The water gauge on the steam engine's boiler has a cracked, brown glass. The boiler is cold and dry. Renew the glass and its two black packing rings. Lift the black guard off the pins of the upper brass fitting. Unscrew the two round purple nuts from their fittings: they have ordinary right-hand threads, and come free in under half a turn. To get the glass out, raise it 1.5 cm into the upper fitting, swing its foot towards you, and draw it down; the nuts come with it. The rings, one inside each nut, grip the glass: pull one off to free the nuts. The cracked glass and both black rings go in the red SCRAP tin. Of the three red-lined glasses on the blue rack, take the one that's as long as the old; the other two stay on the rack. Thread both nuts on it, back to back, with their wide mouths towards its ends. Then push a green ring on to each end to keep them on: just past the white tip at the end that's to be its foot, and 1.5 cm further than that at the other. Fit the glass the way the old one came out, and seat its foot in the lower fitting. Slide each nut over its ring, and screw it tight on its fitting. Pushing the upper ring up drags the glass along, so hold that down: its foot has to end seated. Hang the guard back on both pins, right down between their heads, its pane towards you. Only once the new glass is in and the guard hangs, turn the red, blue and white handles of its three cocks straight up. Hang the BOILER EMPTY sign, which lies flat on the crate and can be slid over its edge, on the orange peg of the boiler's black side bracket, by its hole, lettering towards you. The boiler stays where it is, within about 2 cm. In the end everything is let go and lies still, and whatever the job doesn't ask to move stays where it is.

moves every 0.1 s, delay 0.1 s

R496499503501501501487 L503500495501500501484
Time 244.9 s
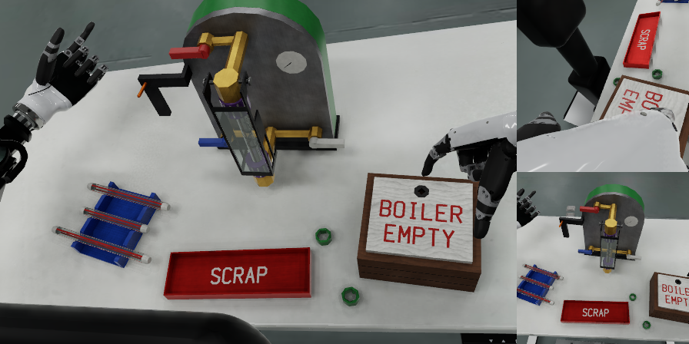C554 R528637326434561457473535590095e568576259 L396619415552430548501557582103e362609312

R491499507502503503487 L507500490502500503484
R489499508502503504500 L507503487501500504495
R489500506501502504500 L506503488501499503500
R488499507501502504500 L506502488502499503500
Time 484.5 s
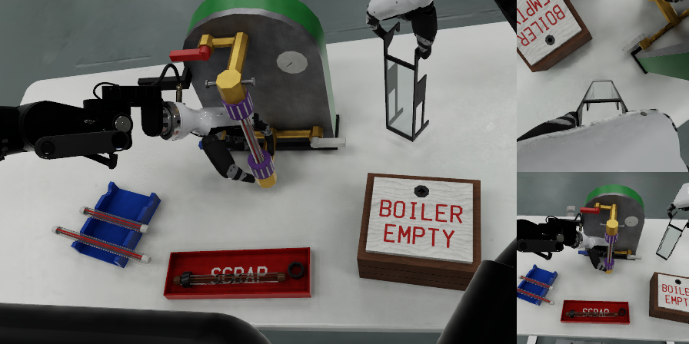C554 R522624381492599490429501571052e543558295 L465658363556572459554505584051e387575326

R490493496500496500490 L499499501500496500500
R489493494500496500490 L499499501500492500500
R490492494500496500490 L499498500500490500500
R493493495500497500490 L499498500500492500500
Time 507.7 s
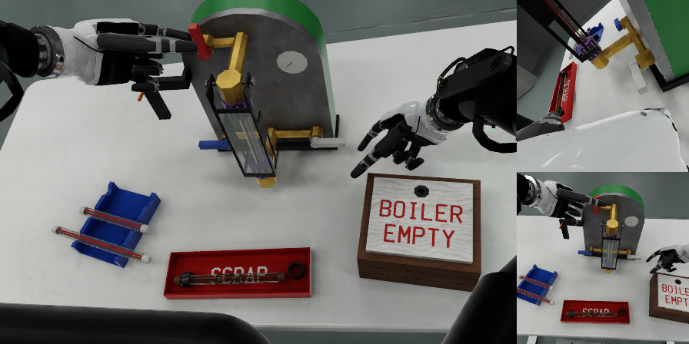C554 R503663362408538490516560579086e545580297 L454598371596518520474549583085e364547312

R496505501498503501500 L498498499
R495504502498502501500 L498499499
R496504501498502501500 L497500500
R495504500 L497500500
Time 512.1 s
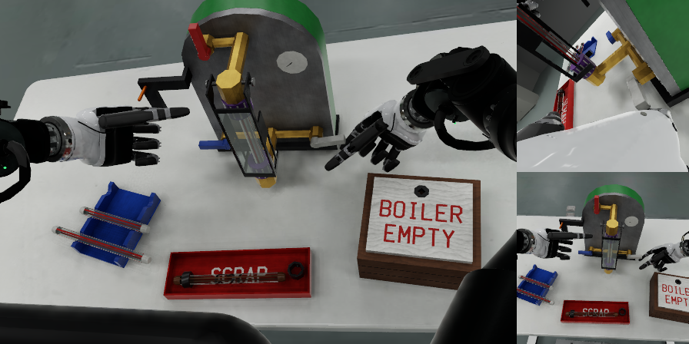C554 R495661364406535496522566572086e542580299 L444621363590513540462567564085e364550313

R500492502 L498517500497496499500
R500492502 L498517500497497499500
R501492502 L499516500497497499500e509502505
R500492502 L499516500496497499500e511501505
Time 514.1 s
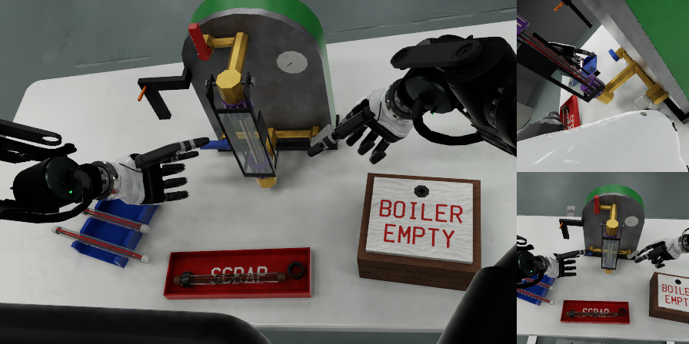C554 R491653365406534507530567568086e545574298 L441651368579515559455581539085e373567323

R496494502 L502514505496497499500
R497495502501502500500 L503513506497497498500
R496495502 L502514506497497498500
R496495502500502500500 L502514506497497499500
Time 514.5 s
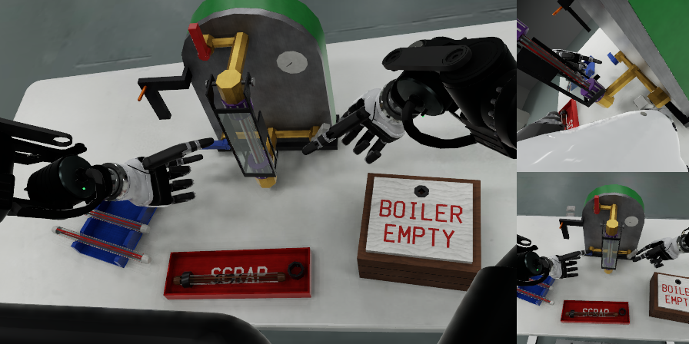C554 R489652365407534510532566568086e545573298 L442656371576516563455583533085e375571324

R496495502500502500500 L502514506497496499500
R496495502501502500500 L502514505496497498500
R496496502 L502513503496498498500
R494495502 L503507506
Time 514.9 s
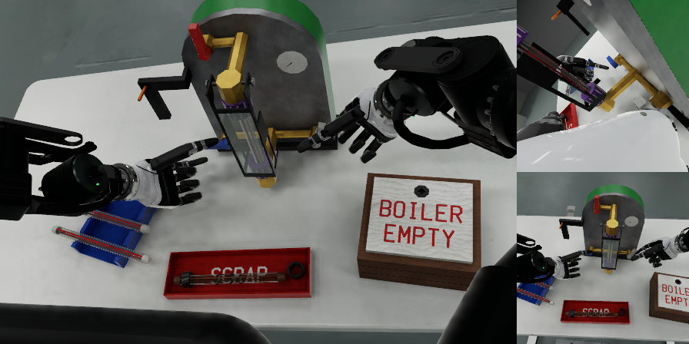C554 R488651366407535513534566567086e544573298 L442661374573517566455585528085e377575325

R492495502 L505503509
R492495502 L506501511
R495496501e494492503 L506501510
R497497501e495492503 L503495505
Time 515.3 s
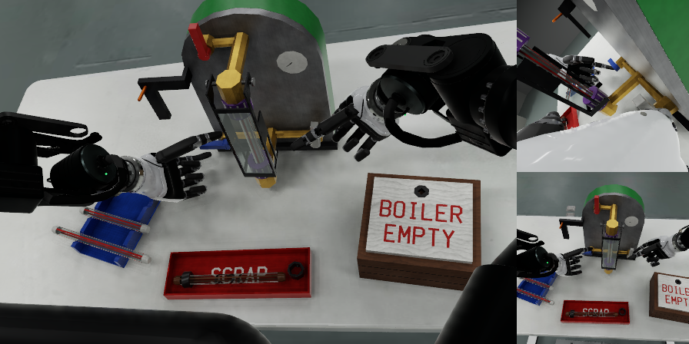C554 R486651366407534513534567566086e544572298 L443661379573517566456585527085e378576325

R497496502 L499489501
R499498501 L498489500
R504499498 L500488500
R509499495 L501486500
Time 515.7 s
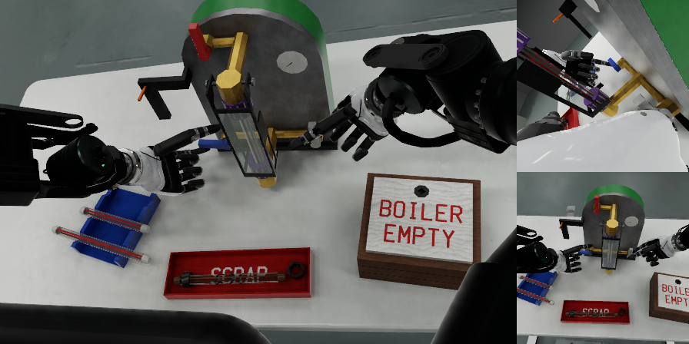C554 R486650366407534513533566567086e543570298 L443657379573518566455585527085e378573325

R510499495 L502489500
R512496496 L502493500
R512493495500501499500 L502495499
R514491495 L503495499
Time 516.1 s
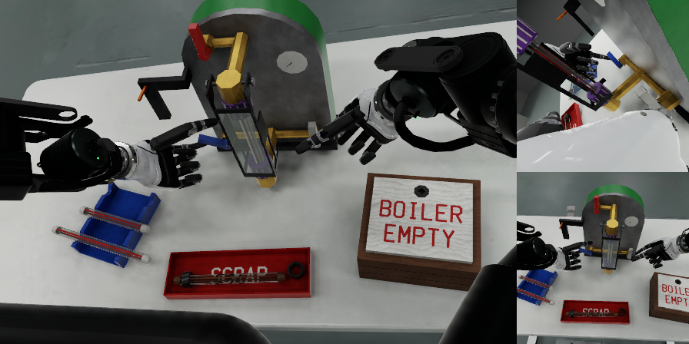C554 R489649363407534513534567567086e546569296 L443654379573518566455585527085e377571325

R514490496 L503495499
R514490496500501499500e505486493 L503495499
R514491495e504486493 L503495499
R511487497501500499500 L503496499
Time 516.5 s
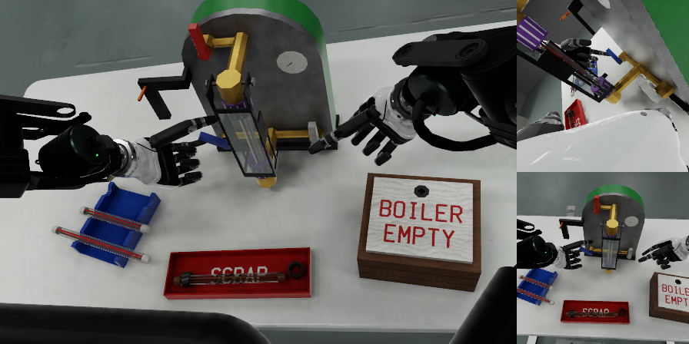C554 R494646361407535513535567566086e548565293 L444652379573518566455585527085e377570324

R512489496501501498500 L503496499
R509493497 L502497499
R509495496 L503497499
R512496494 L504496499
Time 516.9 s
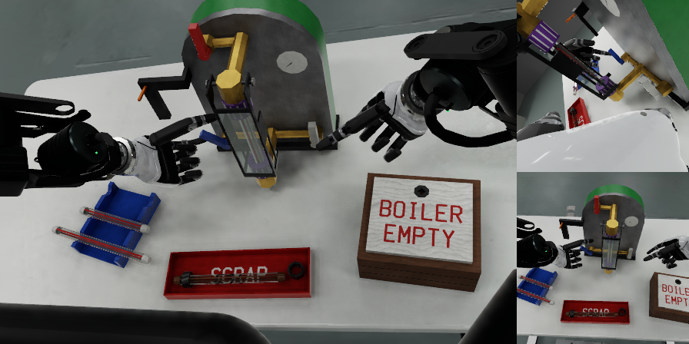C554 R497643359408537514536566566086e550562290 L444651379573518566455585527085e377569324

R514495492500501499500 L504496499
R514495492 L505496499
R514495493500501498500 L505496498
R514495492e504490490 L505496498
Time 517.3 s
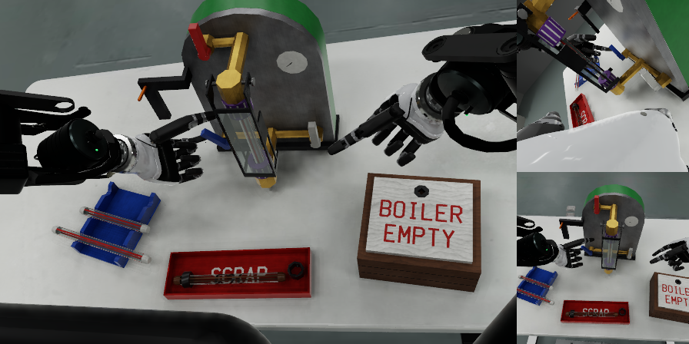C554 R501642355409538514538566565086e553560286 L445650379573518566455585527085e378569324

R513494492 L505496498
R511491494501501499500 L505496498
R509495496 L504497499
R510497495 L504498499
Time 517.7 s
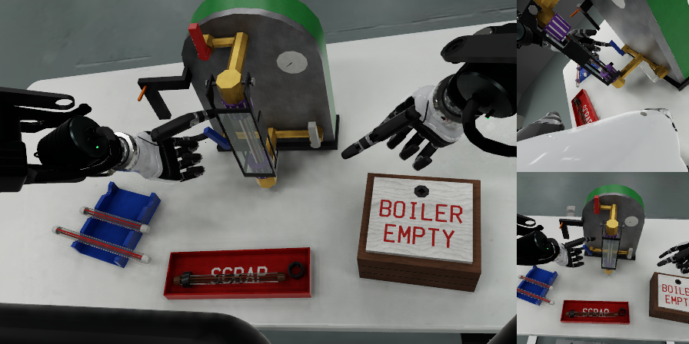C554 R505640352409539515539565565086e555557283 L446649379573518566455585527085e378568324

R512498492 L505498499
R513497491500501499500 L506497498
R513497491 L506497498
R513497491 L505497499
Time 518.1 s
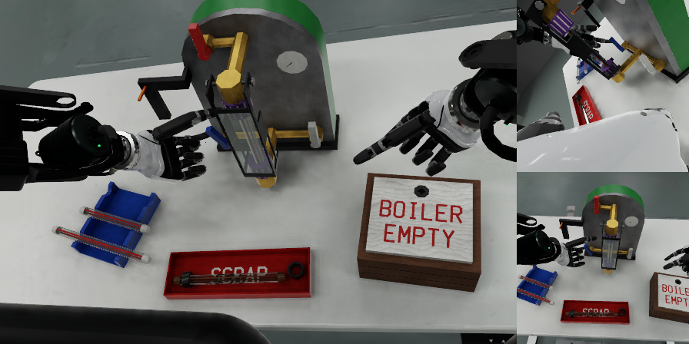C554 R509639348410540515540565565086e557556279 L447648379573518566455585526085e379567324

R513498491500501498500 L505497499
R513497491e503493489 L505497499e507494500
R513497491 L506497499e508494500
R508495496 L505498499
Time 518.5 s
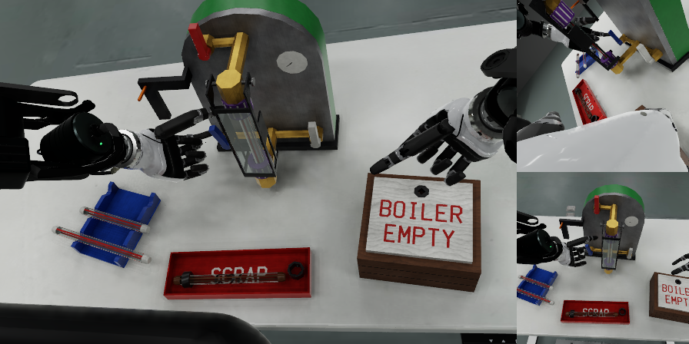C554 R514639344411542516541565564086e558555275 L448647378573518566455586526085e380566324

R508498495 L504498499
R510500492500501499500 L503499499
R512501490 L504499499
R513500490500501498500 L504499499
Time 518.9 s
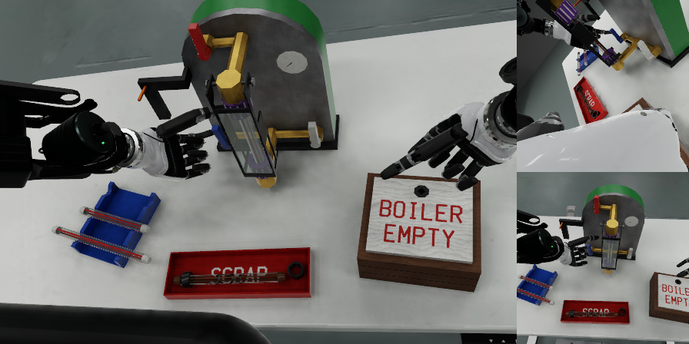C554 R517639341411542516542564564086e560554271 L449647378573518566455586527085e381566324

R513500490 L504498499
R512500490 L504498499
R512501490501501499500 L504498499
R512500490 L504499499
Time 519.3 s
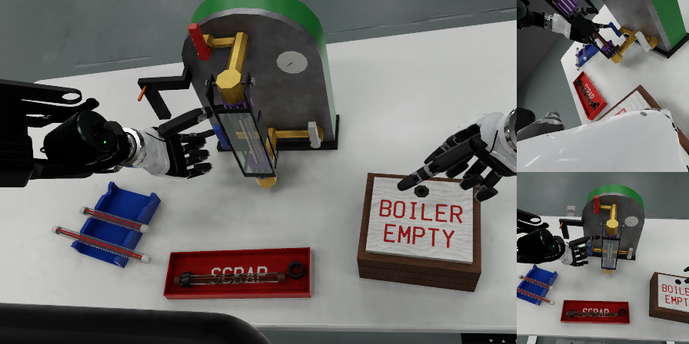C554 R521639337412544517544564564086e562554266 L450646378573518566455586527085e382565324

R508499494 L504499499
R508501494500501499500e500497494 L503499499e506496500
R509504492e501497493 L503499499e506496500
R510502493 L503499499
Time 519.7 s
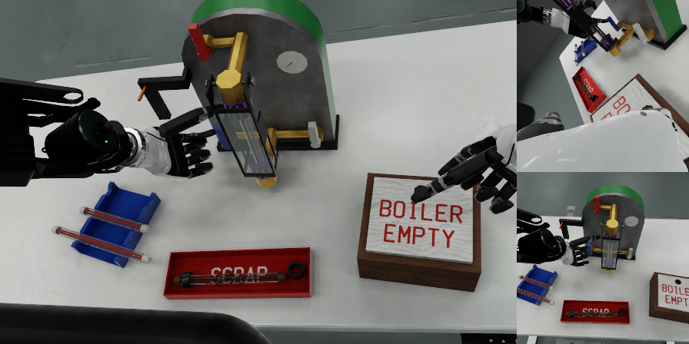C554 R525640333413545517545563563086e563554263 L450646378573518566455585526085e382565324

R511503491500501499500 L503499499
R511505489 L503499499
R510505489 L503499499
R510505490500501499500 L504499499
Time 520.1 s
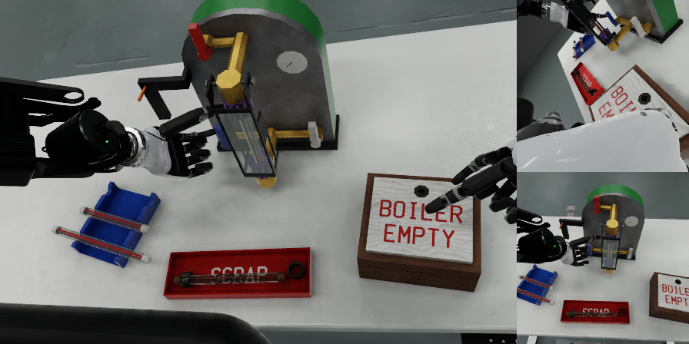C554 R528642330413546518546562563086e564555259 L450646378573518566455585527085e383565324

R511505489 L504499499
R508503493 L504499499
R507506493 L504499499
R507509492500501499500 L504499499
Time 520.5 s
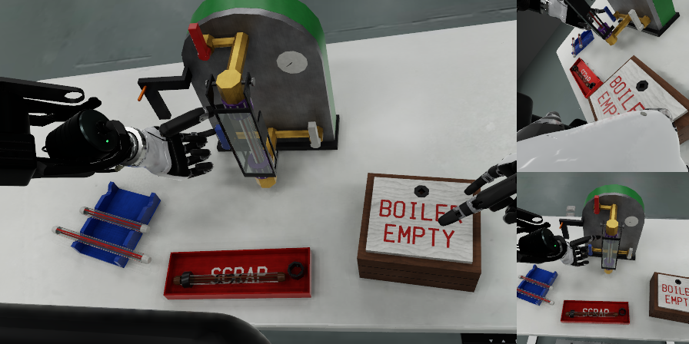C554 R531644327414547518547562563086e565555256 L450646378573518566455585526086e383565324

R508510491 L504499499
R506508492 L504499499
R507508492499501499500 L504499499
R506507493 L504499499
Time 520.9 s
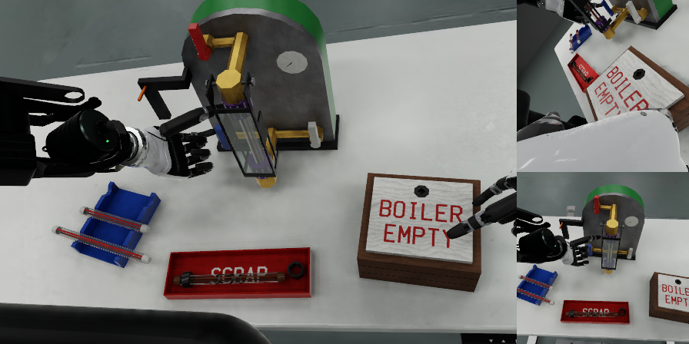C554 R534647324414548519548562562086e565556255 L450646378573518566455585526086e383565324

R505506494 L504499499
R505506494 L504499499
R505506495500501499500 L504499499
R505505495 L504499499
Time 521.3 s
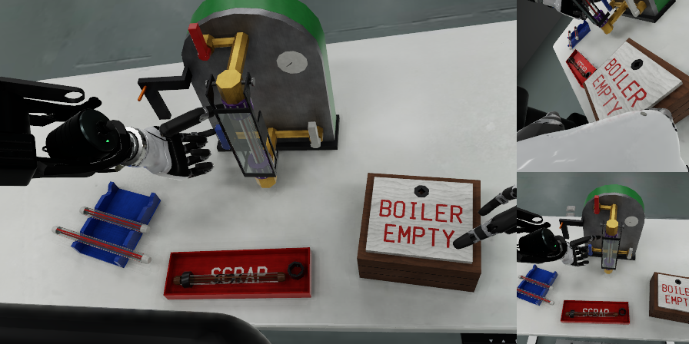C554 R535649322415549519549561562086e565557254 L450646378573518566455585526086e383565324

R504504495 L504499499
R504504496 L504499498
R504504496 L504499498
R504504497 L504499499
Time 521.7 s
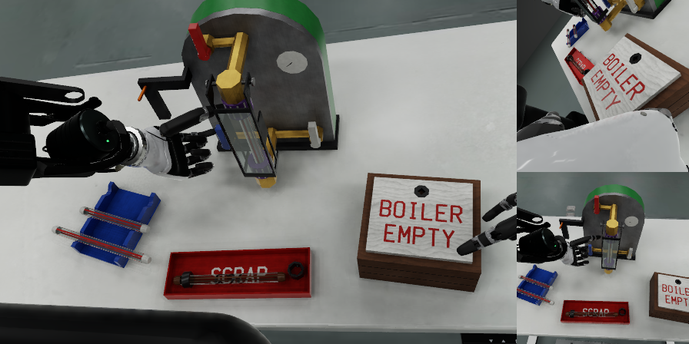C554 R536651320415549519549561562086e565557253 L450646378573518566455585526086e383565324

R504503498 L504499499
R503502498 L502499498
R502501499 L501499497
R502501499 L500499497
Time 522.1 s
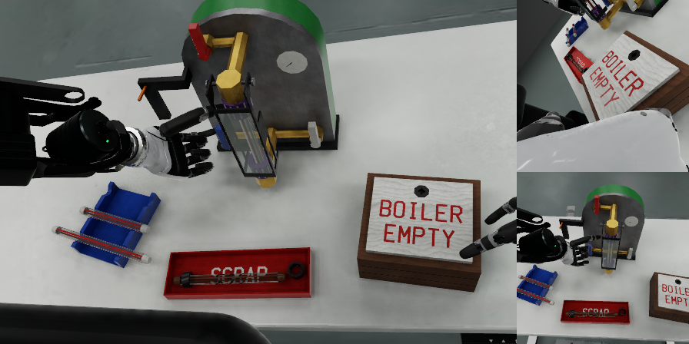C554 R536651320415549519549561562086e566557253 L450646378573518566455585527086e383565324

R502501499 L498499497
R502501499 L497500498
L496500498
L495501498
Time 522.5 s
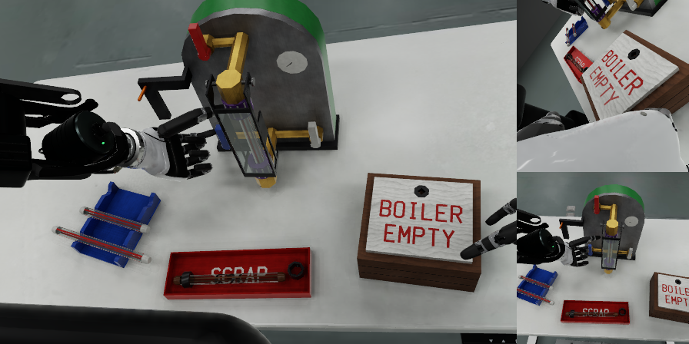C554 R537651320415549519549561561086e566557253 L450646377574517565456586527086e382564324

L495501499
L495501500
L496500500
L497500500
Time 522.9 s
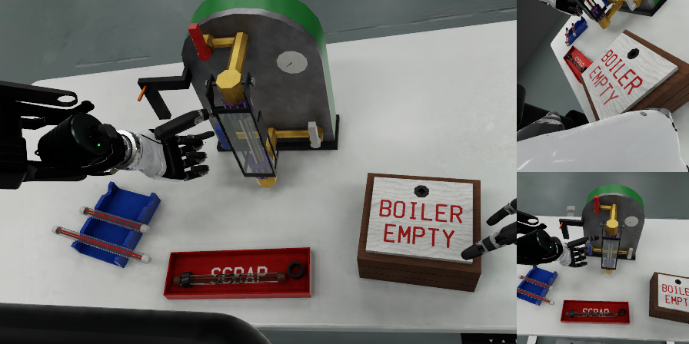C554 R537652320415549519550561561086e566557253 L448646377574517565456586527086e381564324

hold
hold
hold
hold
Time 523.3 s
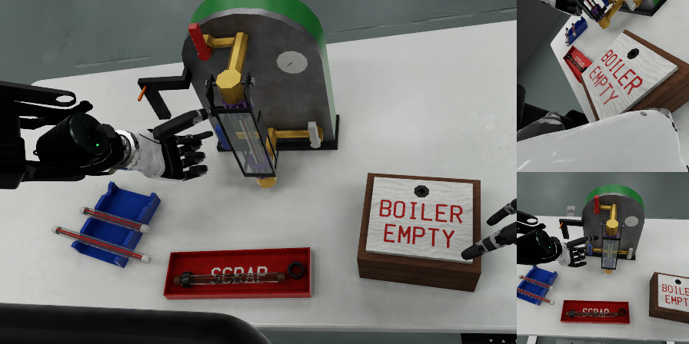C554 R537652320415549519550561561086e566557253 L448646377574517565456586527086e381564324

hold
hold
hold
R498500500 L498501494499501499485
R497500500 L495500489498502499485
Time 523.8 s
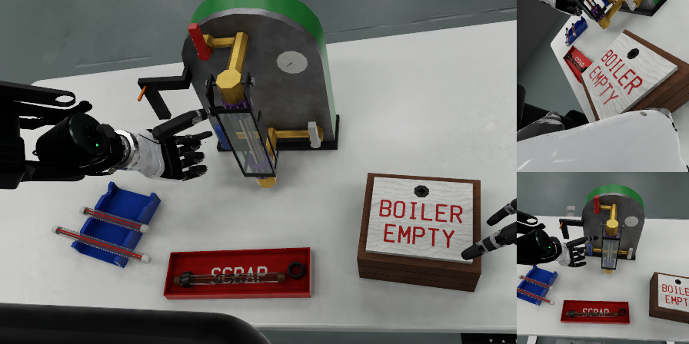C554 R537652320415549520550561561086e566557253 L448646376574517565457586527083e380563323

R496500500 L492500488498502499494
R495499501 L493499488498502498500
R495499501 L493500487497502498500
R494499502 L492499488497503498500
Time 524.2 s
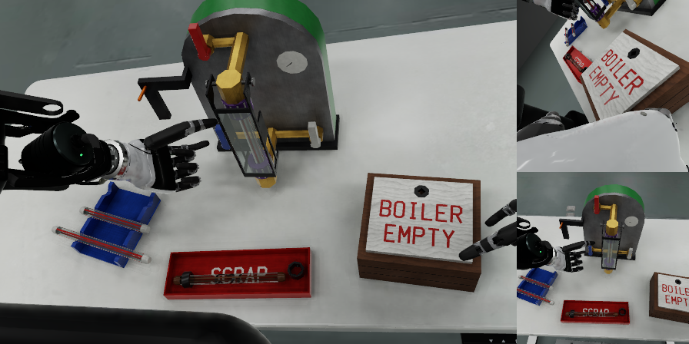C554 R536652319415549520550561561086e566557253 L445646371577518562459588525075e376562322

R494499502 L492499488498503498500
R495499501 L493499490498502498500
R495499501 L498501489498502498484
R495499502 L501501488498502498484
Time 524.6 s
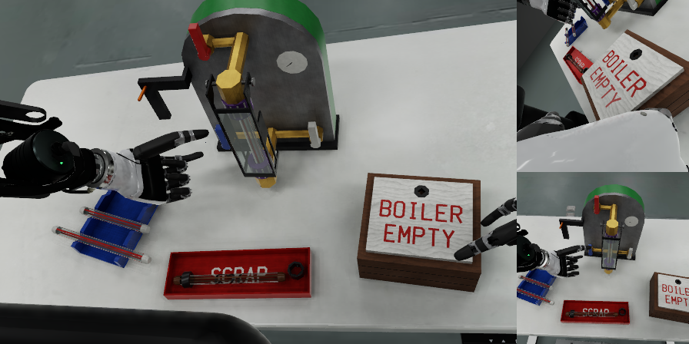C554 R535652320415549520550561561086e565557253 L443646366580517558463590524065e372561321

R494498502 L503503486497502498495
R494499502 L503503486497502498500
R494499502 L503503486497503498500
R495499501 L503503486497503498500
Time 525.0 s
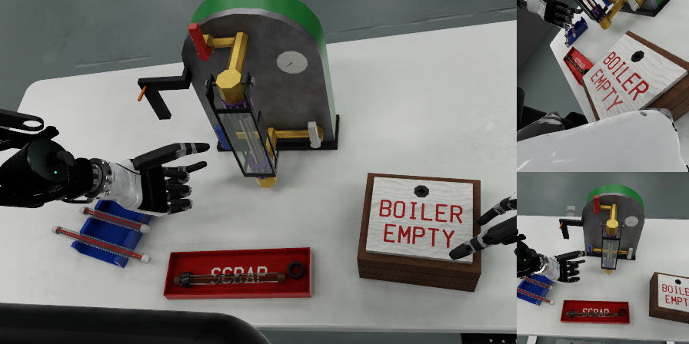C554 R533652320415549520550561561086e565557254 L445646360582517554466592522058e371561321

R495499501 L503504486497502498500
R495499502 L502503489497502498500
R495499502 L505503491498502498483
R495499501 L508504492498502498483
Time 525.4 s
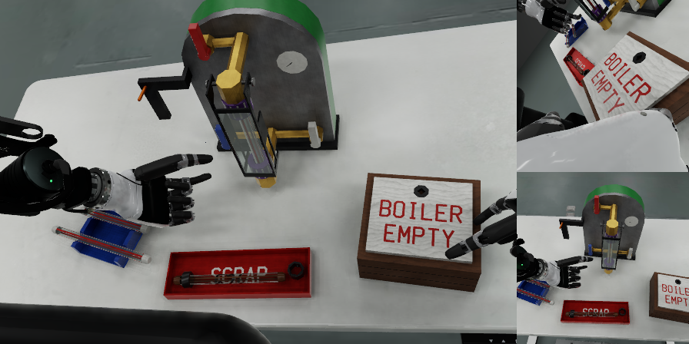C554 R532652320415549520550561561086e565557255 L446647356584516552470593520048e370562321

R494499501 L512505490497503498500
R494499501 L512505491497503498500
R494499501 L512504491497503498500
R494499502 L512504491497503498500
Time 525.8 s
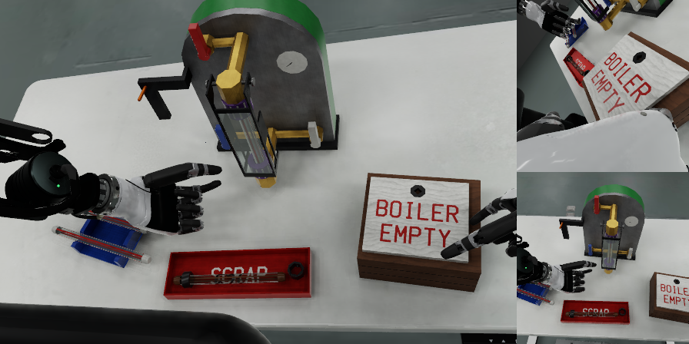C554 R531652320415549520550561561086e565557255 L451649352587516547473595518040e372564322

R494499502 L512504492497503498500
R495499501 L510504493498502498500
R495499501 L511504494498502498491
R495499501 L513504494497503498491
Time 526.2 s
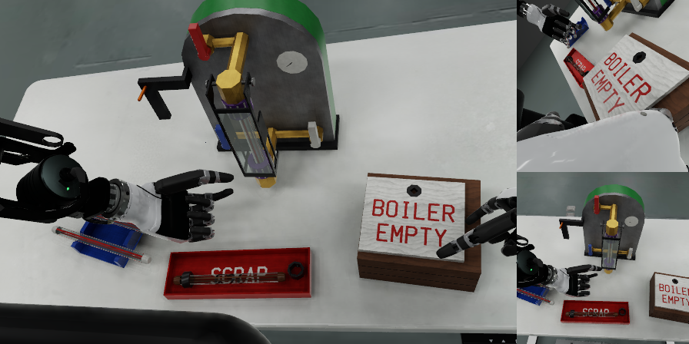C554 R530652321415549520550561561086e565557256 L455650349589515544476596516037e374566323

R494499501 L514504495497503498500
R494499501 L514504495497503498500
R494499502 L514504494497503498500
R494499502 L514504495497502498500
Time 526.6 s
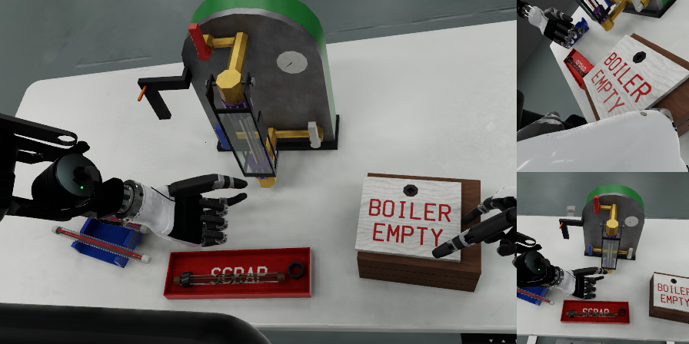C554 R529652321415549520550561561086e565557257 L461652347591514539479597513033e377568324

R494499501 L514505495497502498500e504511503
R495499501 L512504495498503498500e503511502
R495499501 L511505496498503498500
R495499501 L513504497497502498500
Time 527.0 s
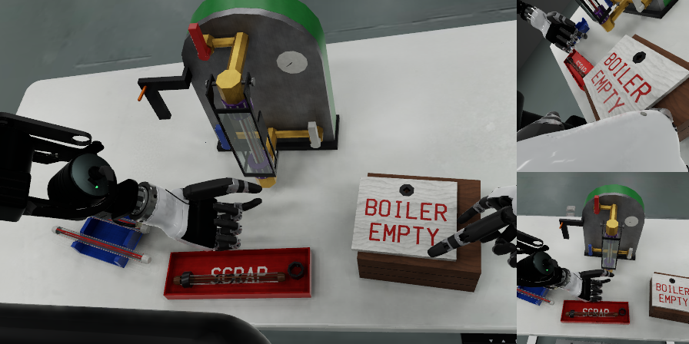C554 R528652321415549520550561561086e565557257 L466653346592513536482598510033e380571325

R494499501 L514504497497502498500
R494499501 L515504496497503498500
R494499501 L515505496497503498500
R494499501 L515504497497503498500
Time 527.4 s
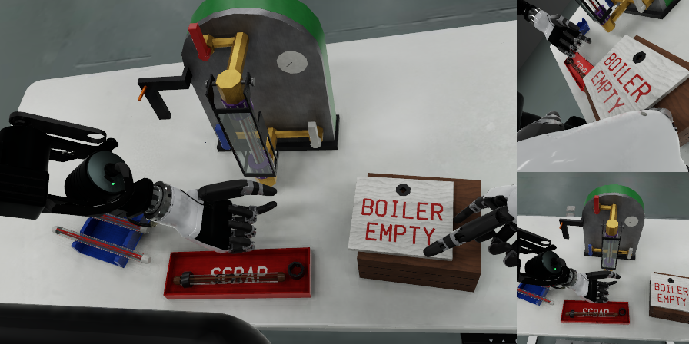C554 R526652322415549520550561561086e565556258 L471655344594512532485599507032e383574326

R494499501 L514504497497503498500
R495499501 L513504497498502498500
R495499501 L513504498498502498500
R495499501 L514504499497503498500
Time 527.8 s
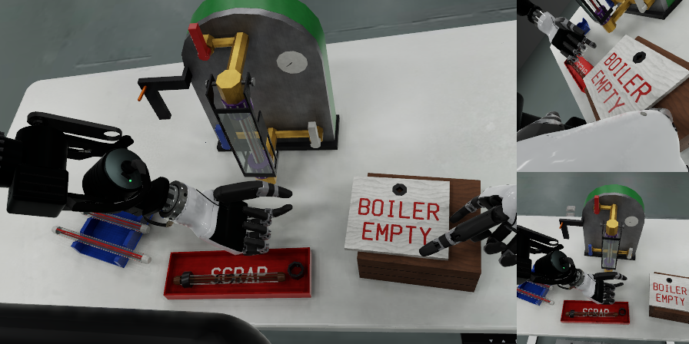C554 R525652322415549520550561561086e564556259 L477656343595510528488599504032e387577326

R494499501 L514504500497503498500
R494499501 L515504500498503498500
R494499501 L515504499498503498500
R494499501 L515504499497503498500e507516499
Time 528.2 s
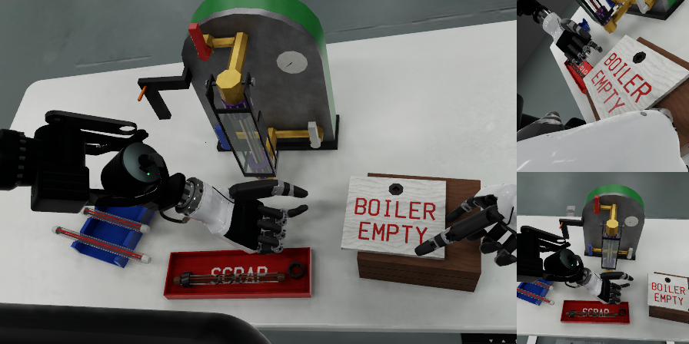C554 R524652322415549520550561561086e564556259 L482657344597509524491600501032e391581326

R494499501 L515504499497503498500e506517499
R495499501 L512505500497501498500
R491499502 L506503499
R487499502 L502501499
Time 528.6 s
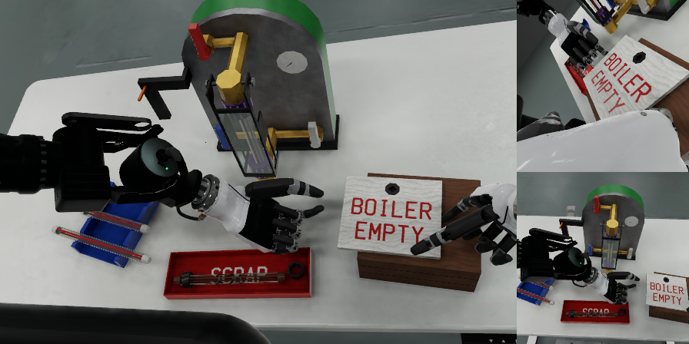C554 R522652323415549520550561561087e564556260 L487659343597507521493600499032e394585326

R490499501
R495500499
R502496498
R507493498
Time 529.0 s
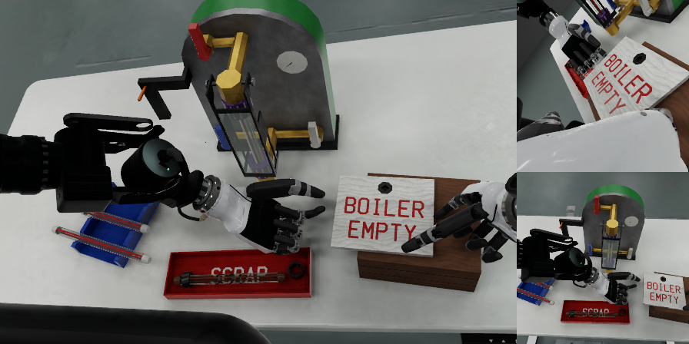C554 R520651323415549519549562561087e564556261 L487659343597507521493600498032e394586326

R510491500
R510491501
R509491500 Le496506499
R508492500 Le495507499
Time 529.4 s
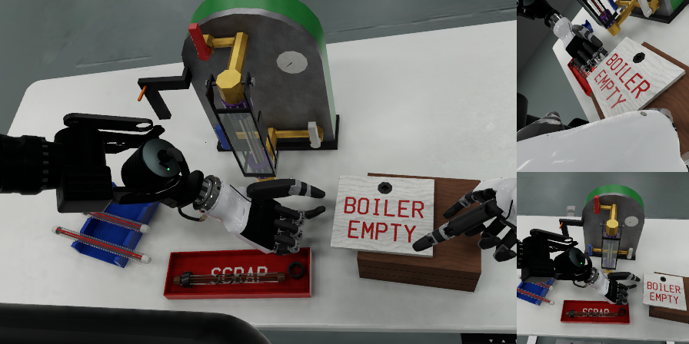C554 R524648322415549519549562561087e565556257 L488658343598507521493600498032e394586326

R506494501 L498501501
R506494501
R506494500
R506494500
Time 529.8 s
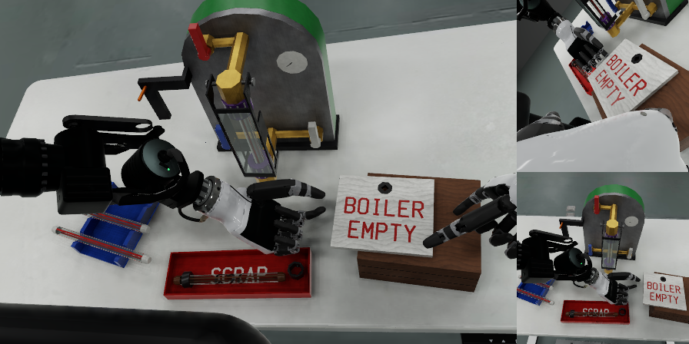C554 R527646322415549519550562561087e565556254 L487659343597507521493600498032e393587325

R505495500
R504496501
R504496501
R503496500 Le496506499
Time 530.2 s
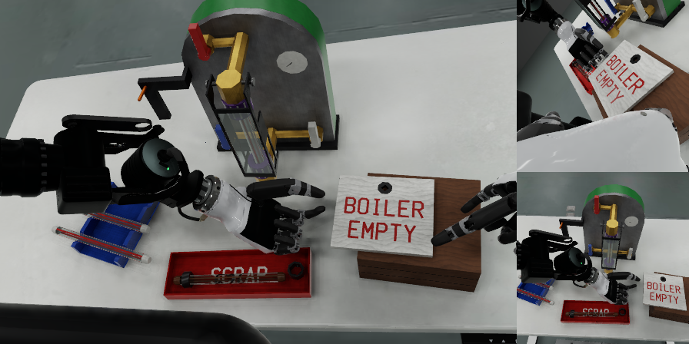C554 R529645322415549519550562561087e565556252 L487659343597507521493600498032e392588325

R503496501 Le496507499
R503496501
R503496501
R502496501
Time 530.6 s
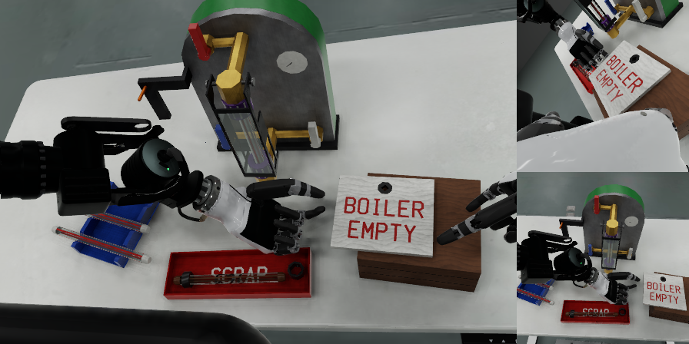C554 R530644321415549519550562561087e565556251 L487659343597507521493600498032e392589325

R502496501
R503496501
R503496501
R503496501
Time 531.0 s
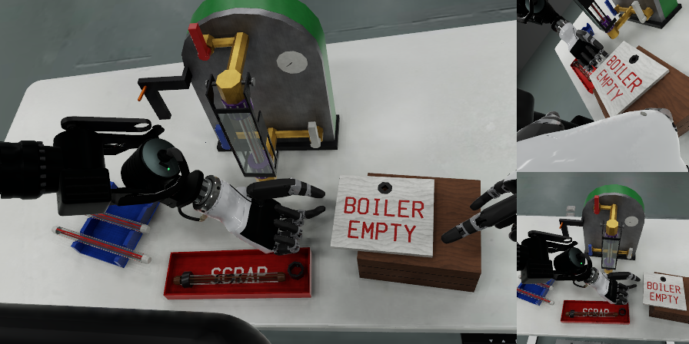C554 R531643321415549519550562561087e565556249 L487659343597507521493600498032e391589325

R502497500
R502497500
R501497501 Le497506499
R501498501 Le497506499
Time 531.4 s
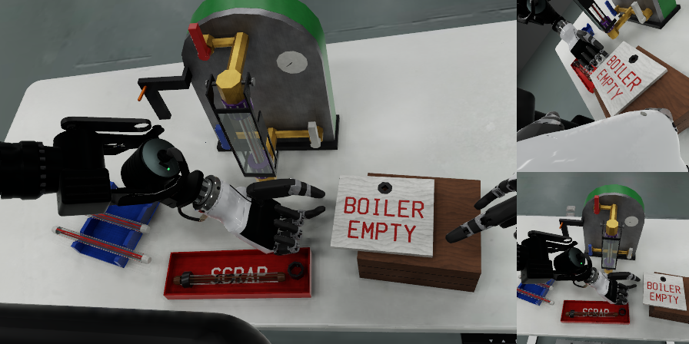C554 R532642321415549519550562561087e566556248 L487659343598507521493600499032e391589325

hold
hold
hold
hold
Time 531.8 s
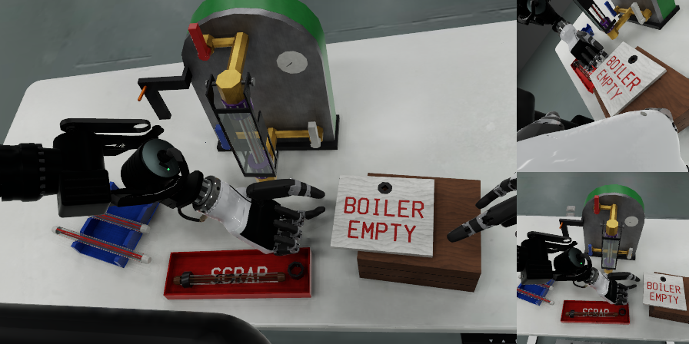C554 R532642321415549519550562561087e566556248 L487659343597507521493600498032e391590325

hold
hold
hold
hold
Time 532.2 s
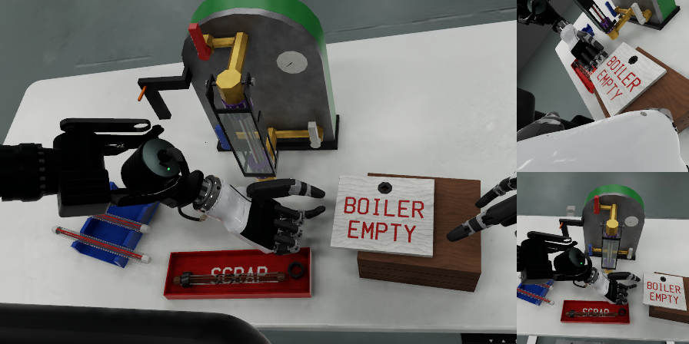C554 R532642321415549519550561561087e566556248 L487659343597507521493600498032e391591325

L507500498
L513500497
L511500498
L509500499
L510500499
